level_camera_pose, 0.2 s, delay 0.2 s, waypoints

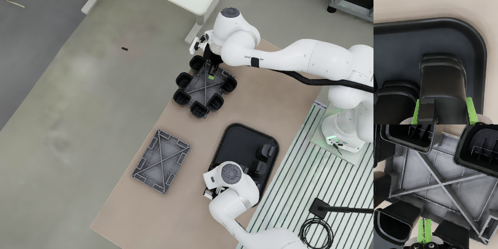R 113 1383 541, -12 92 -36, 34 38 86, 0. L 159 1448 114, 3 100 7, -91 -1 41, 46. Camera 1528, 0 97 23, 100 0 0
R528846385488592464534538586000 L540862279503600507409499541046

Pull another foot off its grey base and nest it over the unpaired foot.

R528849385488593464535538586000 L540862279503600507409500541057
